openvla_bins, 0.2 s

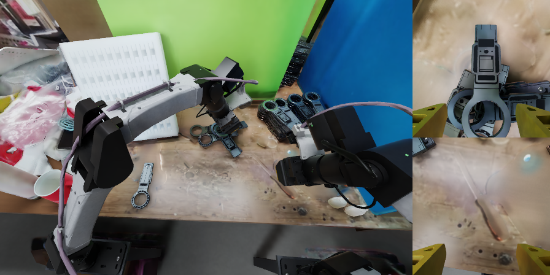R 234 86 461, -2 20 98, 99 -13 4, 57. L 72 -61 613, 34 27 90, 49 76 -41, 58. Camera 587, -2 -54 -84

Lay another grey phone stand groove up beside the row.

128 128 128 128 128 128 158 133 134 141 127 125 131 159
